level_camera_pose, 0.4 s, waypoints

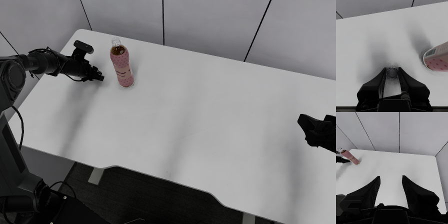R 320 405 214, -11 57 82, 99 15 3, 55. L -294 668 572, 26 82 51, 88 1 -47, 29. Camera 696, 0 86 50, 100 0 0
R580601304489557582599515503055 L426667393526582551588501453029

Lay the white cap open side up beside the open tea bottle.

L427669393526582551588501453056
